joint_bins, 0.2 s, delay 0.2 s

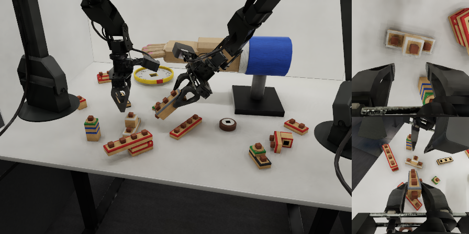R joints 37 24 27 67 43 -130, 250 68 104, -18 66 -73, 92 37 11, 31. L joints -14 3 49 -6 44 63, 223 228 89, -12 -3 -99, -95 -29 13, 45. Camera -451 -73 476, 84 17 -52, 20 -98 0

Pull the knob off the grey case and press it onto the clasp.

138 119 120 93 132 145 0 144 138 111 125 154 99 217
